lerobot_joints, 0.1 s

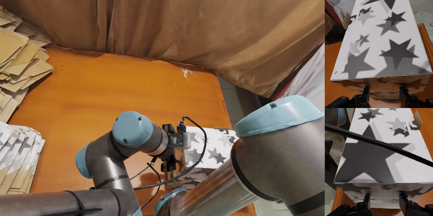R joints 23 -83 104 -79 -76 21, 321 -539 173, 2 57 -82, 100 -4 0, 53. L joints 20 -81 124 -171 -90 -153, 329 -235 171, 20 -58 -79, -96 4 -28, 54. Camera 0 2 855, 57 -24 -78, -7 -97 24
{"right_j1.pos": 22.6, "right_j2.pos": -82.9, "right_j3.pos": 104.5, "right_j4.pos": -79.3, "right_j5.pos": -76.2, "right_j6.pos": 21.0, "right_grip.pos": 61, "left_j1.pos": 20.3, "left_j2.pos": -81.2, "left_j3.pos": 124.0, "left_j4.pos": -170.7, "left_j5.pos": -90.2, "left_j6.pos": -152.6, "left_grip.pos": 61}

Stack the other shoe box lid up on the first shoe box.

{"right_j1.pos": 21.5, "right_j2.pos": -80.8, "right_j3.pos": 99.9, "right_j4.pos": -76.3, "right_j5.pos": -76.8, "right_j6.pos": 19.9, "right_grip.pos": 100, "left_j1.pos": 21.2, "left_j2.pos": -85.2, "left_j3.pos": 126.1, "left_j4.pos": -168.9, "left_j5.pos": -90.9, "left_j6.pos": -151.9, "left_grip.pos": 100}
